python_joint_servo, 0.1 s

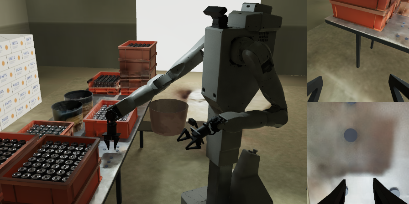R joints -47 -18 53 45 12 -42 57, 729 -130 32, 10 18 -98, 87 -49 0, 36. L joints -32 4 3 -126 5 27 0, 440 248 191, 93 1 -38, 1 -100 0, 89. Torso joints -181. Base. Camera 1105 1447 919, -36 -87 -34, -92 38 0
right.servo_j([-0.815, -0.306, 0.927, 0.789, 0.205, -0.726, 0.995])
right.gripper.move(0.036)
left.servo_j([-0.552, 0.062, 0.050, -2.202, 0.082, 0.466, -0.005])
left.gripper.move(0.089)
torso.move(-0.181)
base.move(0.000, 0.000, 0.000)

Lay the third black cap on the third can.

right.servo_j([-0.849, -0.305, 0.928, 0.697, 0.205, -0.657, 1.002])
right.gripper.move(0.037)
